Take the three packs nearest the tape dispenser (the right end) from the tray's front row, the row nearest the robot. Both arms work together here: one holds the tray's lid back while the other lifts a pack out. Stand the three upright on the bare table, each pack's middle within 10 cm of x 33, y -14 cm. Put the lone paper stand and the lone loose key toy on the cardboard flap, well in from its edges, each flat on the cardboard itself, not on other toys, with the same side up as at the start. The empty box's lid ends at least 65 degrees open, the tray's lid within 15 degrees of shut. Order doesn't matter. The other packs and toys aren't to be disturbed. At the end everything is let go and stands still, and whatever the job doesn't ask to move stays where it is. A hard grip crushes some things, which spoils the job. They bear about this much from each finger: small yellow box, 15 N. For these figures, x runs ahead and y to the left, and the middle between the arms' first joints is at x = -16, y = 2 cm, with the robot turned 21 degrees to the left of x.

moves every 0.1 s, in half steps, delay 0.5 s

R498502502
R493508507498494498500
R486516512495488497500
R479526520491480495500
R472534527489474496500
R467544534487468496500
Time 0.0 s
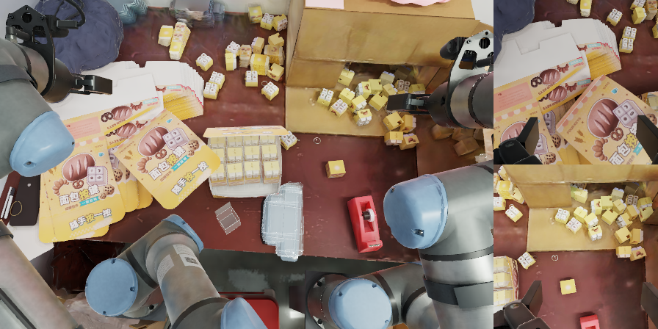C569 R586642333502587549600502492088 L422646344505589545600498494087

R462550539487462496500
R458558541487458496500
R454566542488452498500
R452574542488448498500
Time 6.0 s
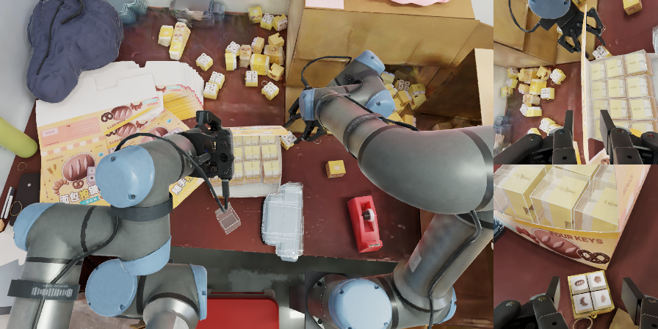C569 R538733362441574469453500588059 L492663326539574556505559419026

R498512498 L505510505
R498512500 L505510505
R498512498 L503508504
R498512498 L503508504
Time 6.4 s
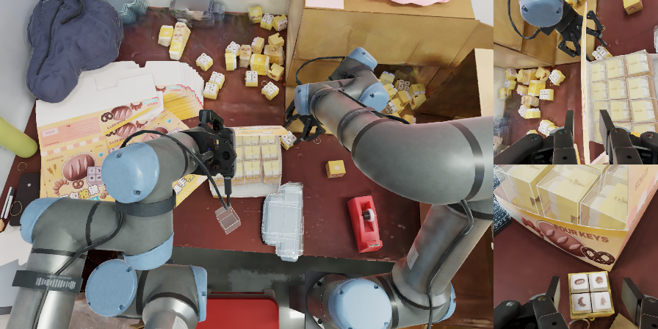C569 R537736361444574462443500582059 L493665328539574555504558419026

R498508498 L503506504
R498508498 L503506504
R498508498 L503504504
R500508498 L502504502
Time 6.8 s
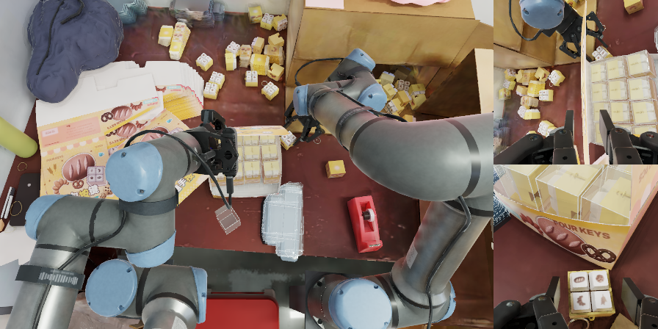C569 R537737361445574461443500582059 L494667328539574555504558419026

R500508498 L502506502
R500506498 L502506502
R500508498 L503506504
R500506498 L503504504
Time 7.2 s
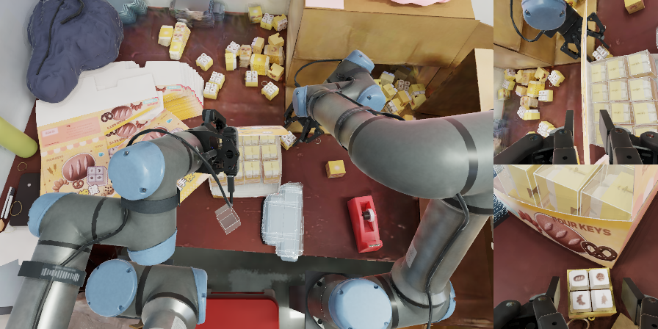C569 R537739361445574461443500582059 L494668329539574555504558419026

R500508498 L503506504
R500508498 L502506502
R499508496 L502506502
R499508496 L502504502
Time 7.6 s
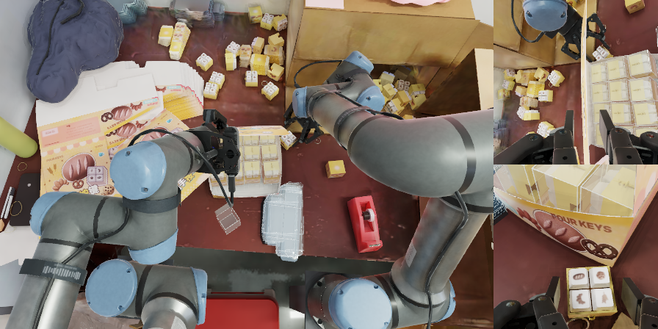C569 R537740362445574461443500582059 L495668330539574555504558419026

R500508498 L503506504
R500506498 L502504502
hold
hold
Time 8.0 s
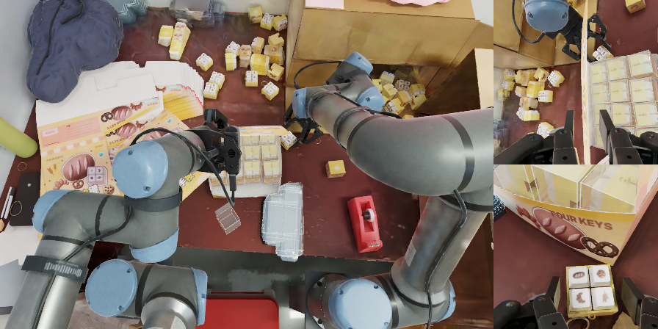C569 R537741362445574461443500582059 L495669330539574555504558419026

hold
hold
R498500500500500498460
R498500500500500498460
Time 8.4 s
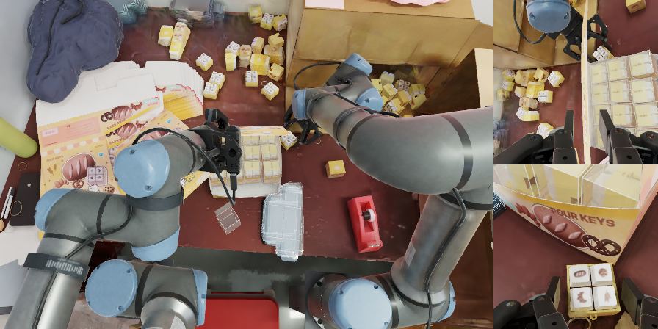C569 R537742361445574461443500582059 L496670331539574555504558419026

R498498500500500500460
R500498502502500500460
R500498502500500500460
R502500500500500500460
hold
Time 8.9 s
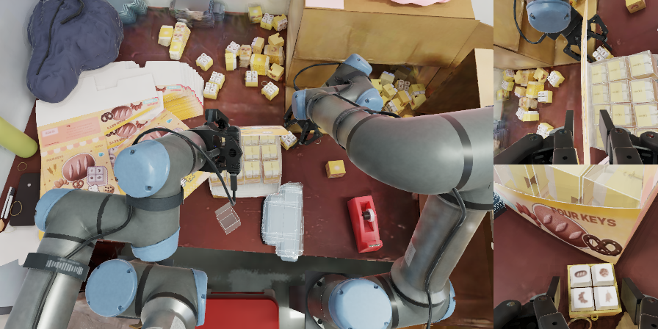C569 R537742361445574461443500582058 L496670331539574555504558419026

hold
hold
hold
R505480505500510500490
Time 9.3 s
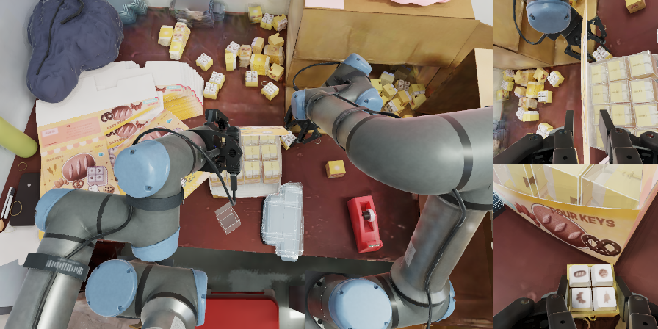C569 R537742361445574462443500582043 L496670331539574555504558419026

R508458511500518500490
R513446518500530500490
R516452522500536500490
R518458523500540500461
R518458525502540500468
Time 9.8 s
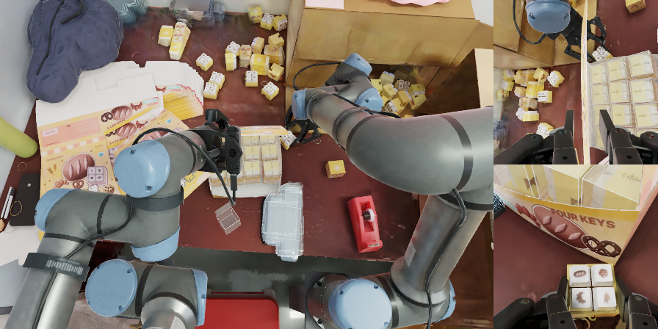C569 R537742361445574461443500582043 L496670331539574555504558419026

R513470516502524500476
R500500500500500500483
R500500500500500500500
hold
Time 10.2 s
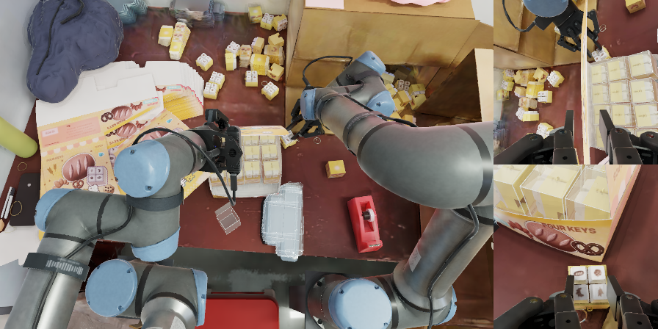C569 R539734364439574472459501591028 L496670331539574555504558419026

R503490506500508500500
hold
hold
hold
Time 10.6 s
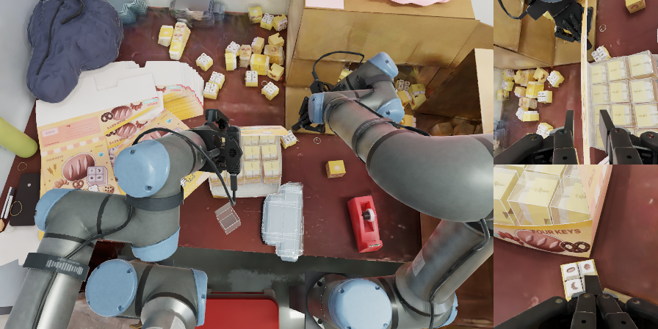C569 R541731366436574480470500595000 L496670331539574555504558419026

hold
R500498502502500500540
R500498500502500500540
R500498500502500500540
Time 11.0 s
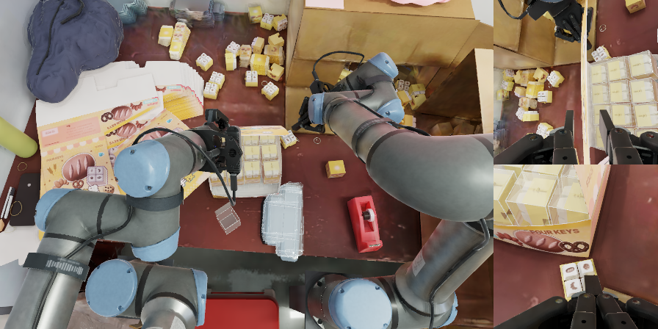C569 R541730367436574481472501596000 L496670331539574555504558419026

R500500498500500500540
R500500500500500500533
R500500500500500500521
R500500500500500500509
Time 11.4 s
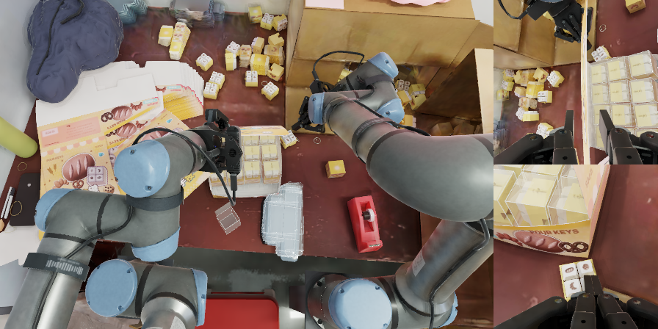C569 R541730367436574481472501596001 L496670331539574555504558419026

hold
hold
hold
hold
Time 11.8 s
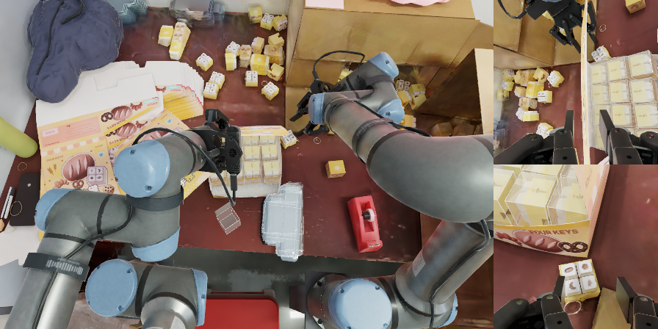C569 R541730367436574482472500596053 L496670331539574555504558419026

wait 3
R493508493500486498500
R488514488502474498500
R488512490502476498500
R490514491502480498500
R490516491501478496500
R488516492502478498500
R491516495500488498500
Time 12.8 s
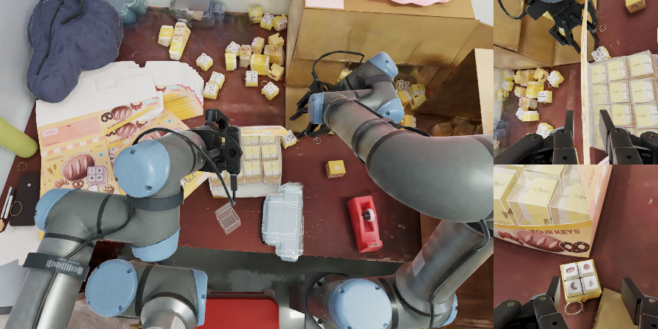C569 R541730366437575479468500595058 L496670331539574555504558419026

R493516497
R493518497
R495516497
R495516495
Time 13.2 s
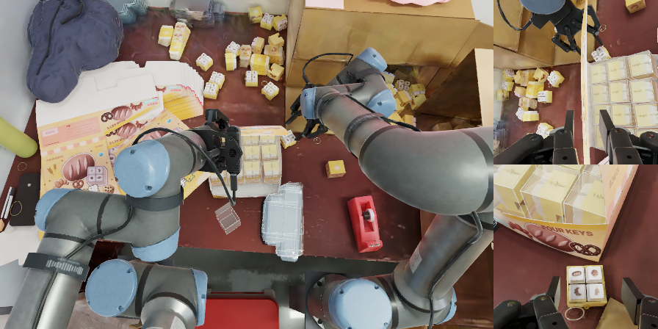C569 R539732365441576472456500590058 L496670331539574555504558419026

R495516497
R495514497
R496514499
R497512496
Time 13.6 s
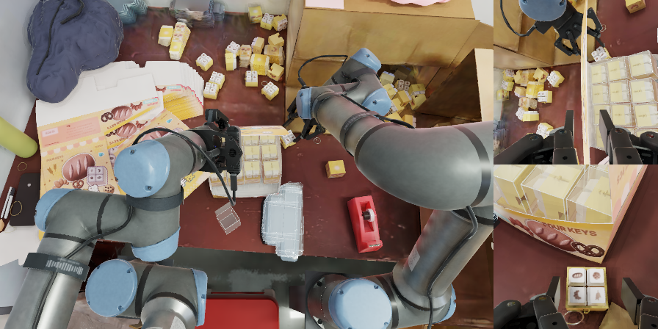C569 R538735364444577469452500588058 L496670331539574555504558419026

R498512498
R498510498
R498510498
R498508498
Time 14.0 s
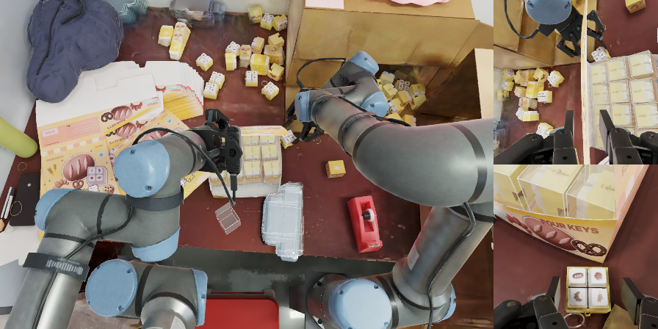C569 R537737363444577469452500588058 L496670331539574555504558419026

R497508496
R498508498
R498508498
R498508498
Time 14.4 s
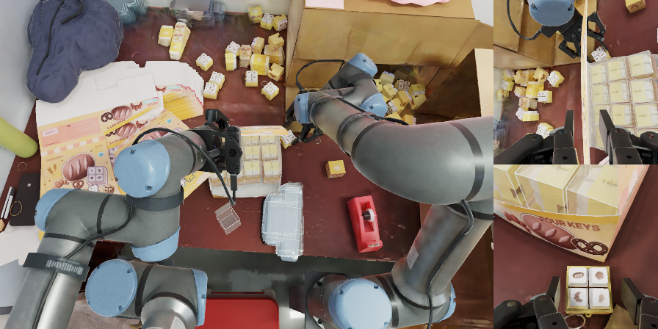C569 R537739363444577469452500588058 L496670331539574555504558419026

R498508498
R497510496
R498510498
R498508498
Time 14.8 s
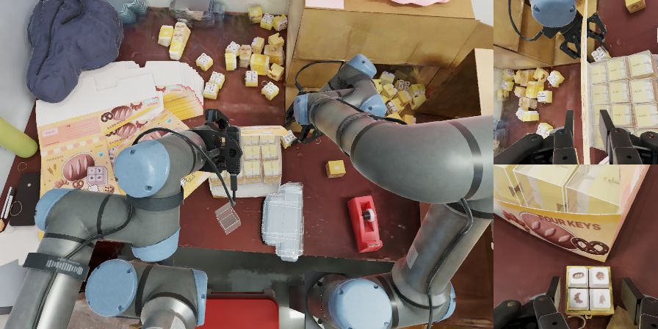C569 R537740363444577469452500588058 L496670331539574555504558419026

R498508498
R498506498
R498506498
R498504498
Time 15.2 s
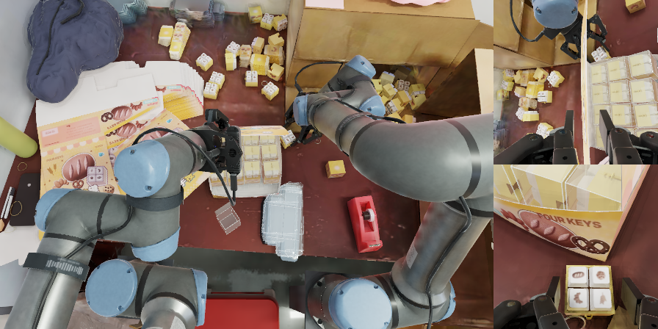C569 R536741363444577469452500588058 L496670331539574555504558419026

R498504498
hold
hold
hold
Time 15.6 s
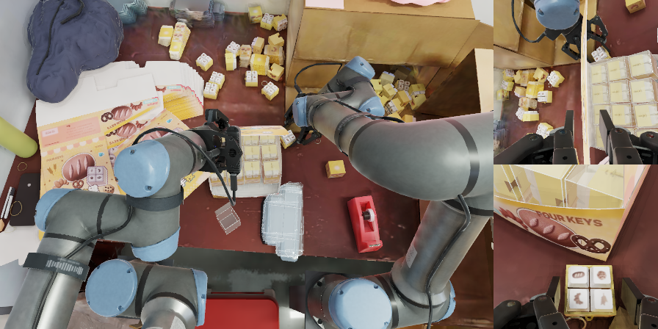C569 R536742363444577469452500588058 L496670331539574555504558419026

hold
R500500500500500500460
R500500500500500500460
R500500500500500500460
R500500500500500500460
R500500500500500500460
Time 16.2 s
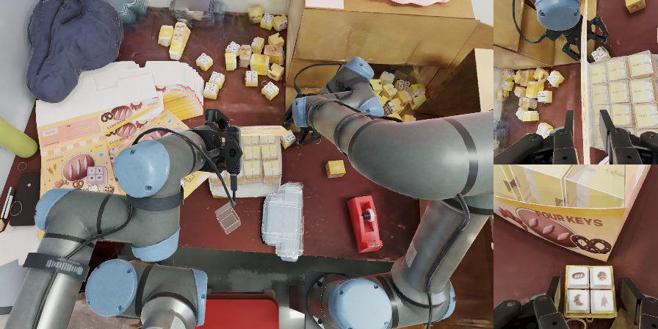C569 R536742363444576469452500588058 L496670331539574555504558419026

R500500500500500500460
hold
hold
hold
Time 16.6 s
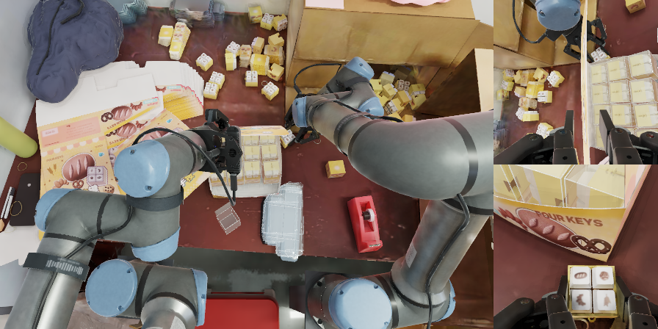C569 R536742363444576469452500588043 L496670331539574555504558419026

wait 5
R502482502
R502462502
R508446511500514500490
R515446520502528500490
R521450527502540502490
R523452529502540502490
R515468520500526500490
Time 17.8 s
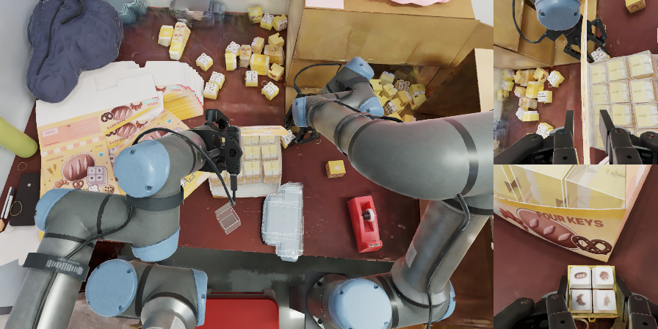C569 R536741362444576468452500588043 L496670331539574555504558419026

R508484509500512500490
R502496500
R500496502
R502496502
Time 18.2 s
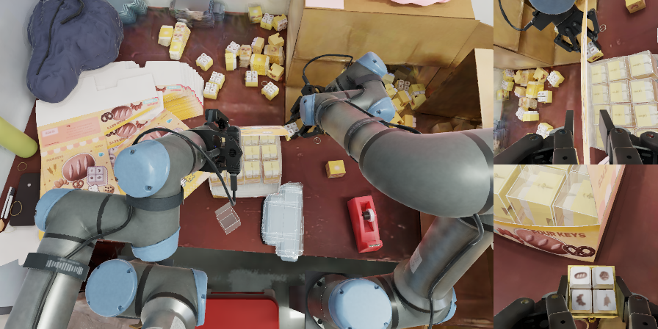C569 R538733365440577477464500593043 L496670331539574555504558419026

R502496502
R500496502
hold
hold
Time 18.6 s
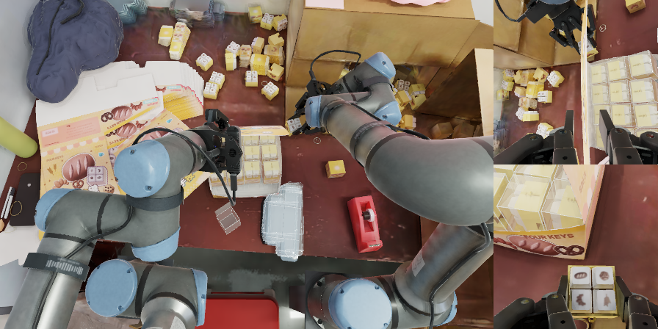C569 R540730367437576484475500597043 L496670331539574555504558419026

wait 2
R504502510500514500490 L499498504498500498500
R507504519500530500490 L499496508496500499500
R510506523500540500490 L498492512494500499500
R510506523500542500490 L498492514494500501500
R510508523498540500490 L498492514494500499500
R510508525498542500490 L500494514494500499500
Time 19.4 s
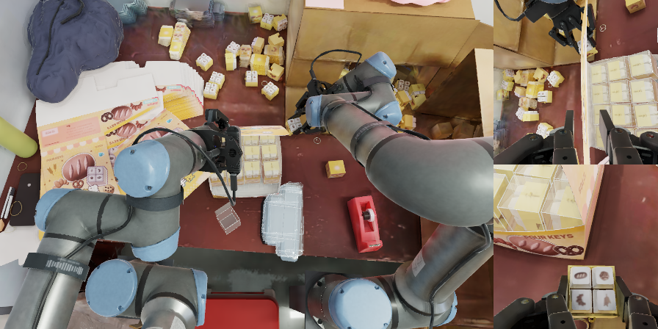C569 R540729368437576484475500597043 L496670331539574555504558419026

R510510525498540500490 L500494512494500499500
R512512522500542498490 L498494512494500501500
R510512523498542498490 L498494512492500499500
R510512523498542500490 L498492514492500499500
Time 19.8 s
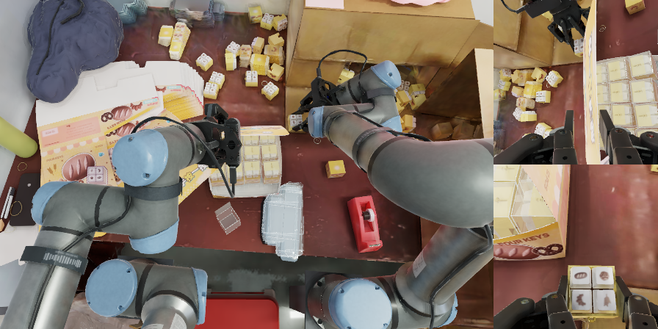C569 R541730372435576500499499600043 L495669333539576552504555417026

R508512523498540500490 L498492514494500499500
R510512523500540500490 L498494514494500501500
R510510523500540500490 L498494514494498499500
R510512523498542500490 L498494514494498499500
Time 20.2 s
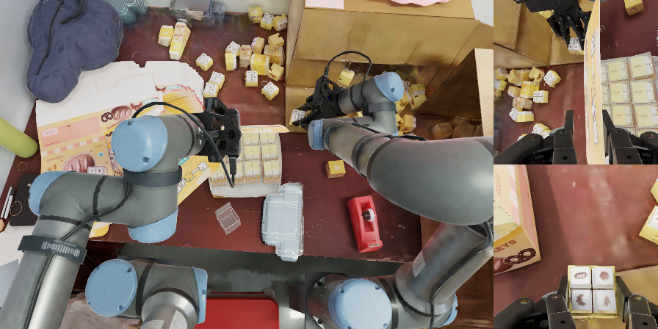C569 R543730377437576515522499598043 L495668334540577549504552415026

R510512523498542500490 L498494512494500499500
R510512523498542500490 L498494514494500499500
R512512522500540500490 L498494514494500499500
R510512521498540500490 L500494514494500499500
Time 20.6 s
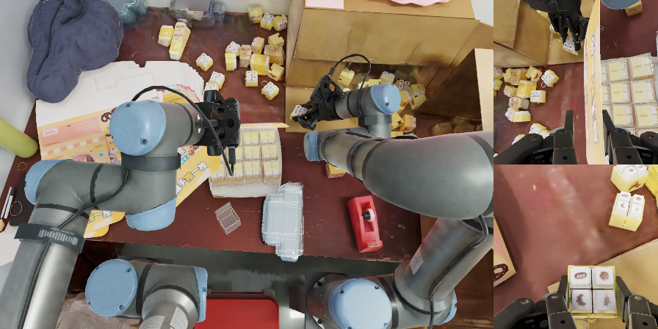C569 R545731382444576532549499587043 L495667337540580546505548412026

R510512521498540498490 L498494514492500499500
R510512523498542498490 L498494514492500499500
R510512523500540498490 L498496514494500499500
R510512521500538500490 L500496512494500501500
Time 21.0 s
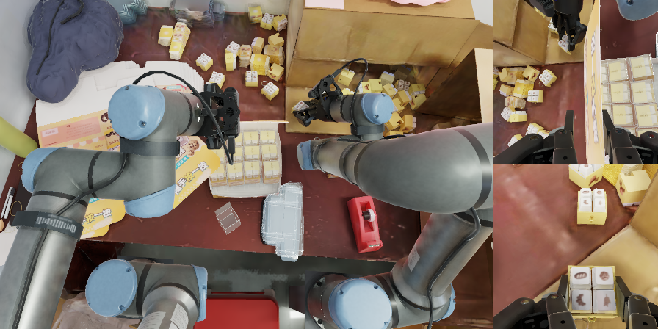C569 R547732387454576546570500571043 L495666340540581542505544410026

R506508513498526500490 L500496510
R506508511498524500490 L499496508
R508508511498524500490 L499498508496500499500
R507506515500526500490 L499496508
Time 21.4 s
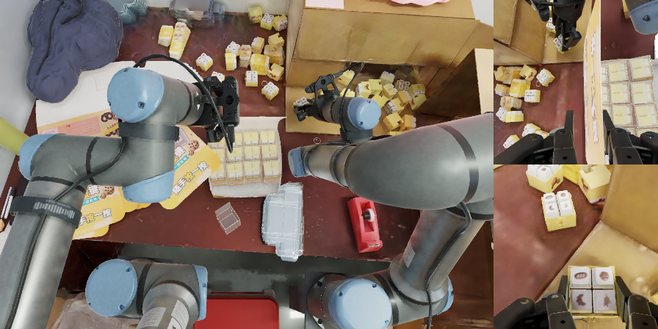C569 R549733391467576556586500551043 L495665342540583538505540408026

R506510513500526500490 L498496511496500499500
R504512512500524500490 L498496511496500501500
R504512510500524500490 L498498511
R503508506500514500490 L499498506
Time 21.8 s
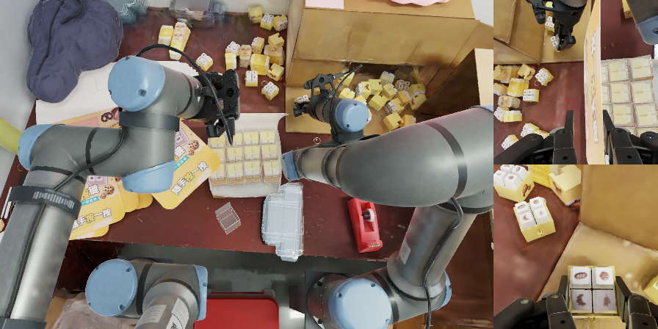C569 R550734394478577561594500534043 L495664344540584536505538408026

R500510502500506498490 L499498504498500498500
R502512502 L499496508
R500514502 L500496510496500499500
R500510502 L499498506
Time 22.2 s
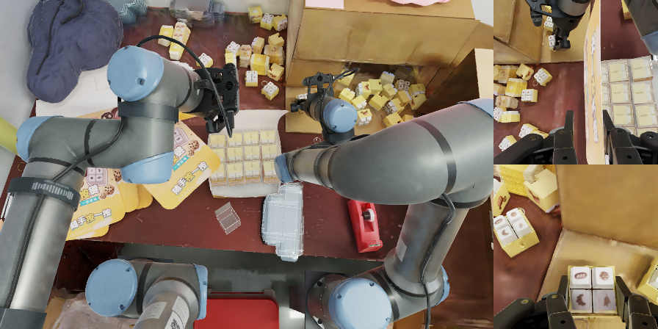C569 R552735397488576564598500518043 L495664346540585534505535406026

R502510500 L499498504
R502510500 L499498504498500500500
R502510500 L499498506
R500510500 L499498506496500501500
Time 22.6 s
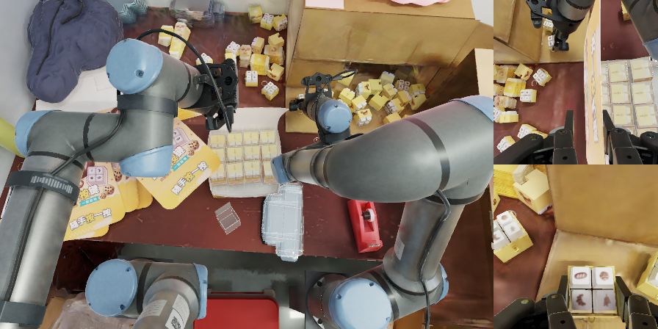C569 R552737397491576564599500514043 L495664347541585533505533406026

R500510500 L499498504
R502510500 L499498504
R502508500
R502508500 L501498504498500500500
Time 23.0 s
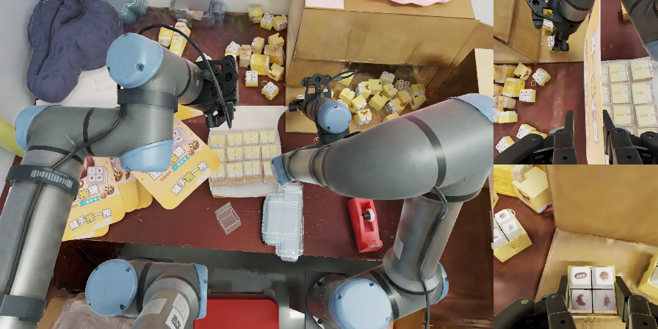C569 R552738398491576564599500514043 L495663348541586531505532405026

R500508500 L499498504
R500508498 L499498504
R500508498 L499500504498498498500
R502510498 L499498504
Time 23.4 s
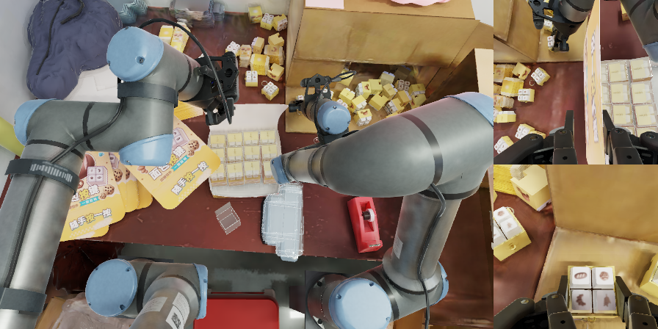C569 R552739398491576564599500514043 L495663348540587530505530405026

R502512498 L499498506
R502512498 L499498504
R502510498 L501498504
R502506498
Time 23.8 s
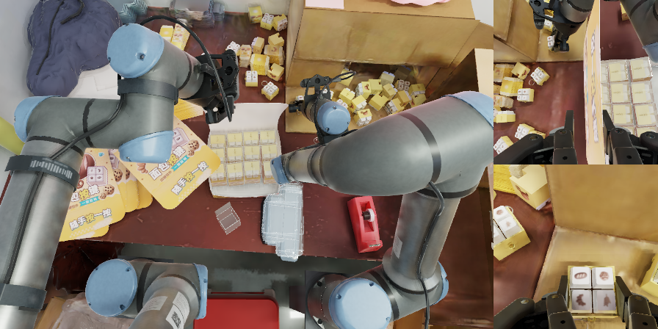C569 R552739398491576564599500514043 L495663349540587529505530405026

R502504498
R502504498
R502504498
R500504498
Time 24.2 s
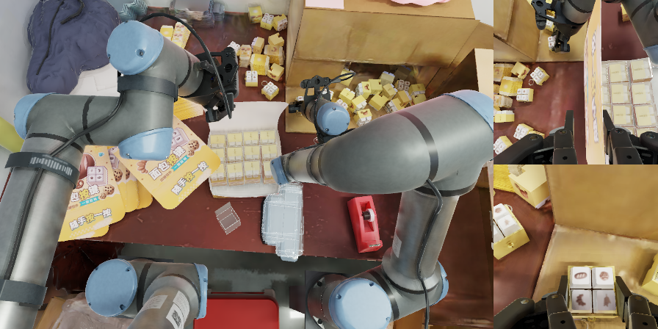C569 R552740398491576564599500514043 L495663349540587528506529404026

hold
hold
R500502500498500500516
R500502500498500500516
R500502500498500500516
R500498500500500500511
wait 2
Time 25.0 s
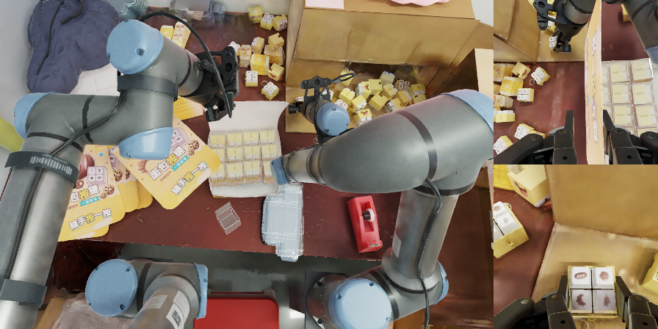C569 R552741398491576564599500514043 L495663350541587529506529404026

hold
hold
hold
hold
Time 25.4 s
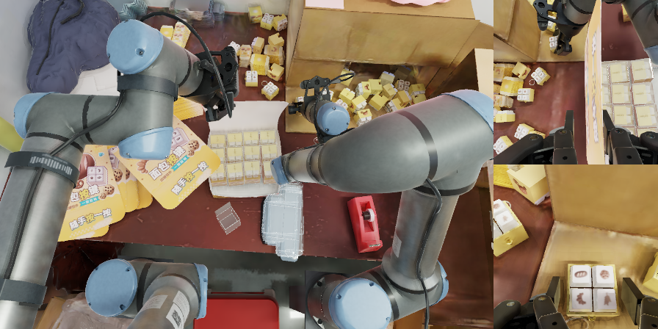C569 R552741398491577563599500514058 L495663350541587529506529404026

hold
R502466498
R503434493
R512416472496502501500
R518428450494502499500
R515458459
R505482481
hold
R498504498
R500504498
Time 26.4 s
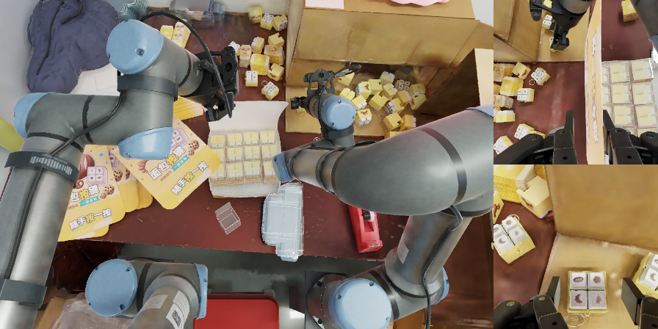C569 R553730395491578562599500514058 L495663350541587529506529404026

R500504498
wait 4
R504498487496500501500
R518494452490500500500
R541490402482500499500
R561490354475502496500
